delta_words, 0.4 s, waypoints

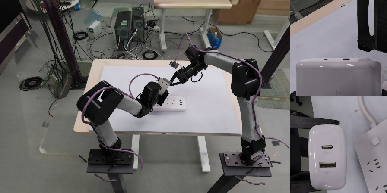R 138 736 714, -81 52 -27, 23 71 66, 64. L 87 754 695, 42 34 84, 82 25 -51, 50. Camera 914, 0 76 65, 100 0 0

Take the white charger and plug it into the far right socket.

R left 36 down 11 near 4 tipaway 2 cw 1 tipleft 1 close 1 L right 1 up 4 away 1 tipright 1 close 43
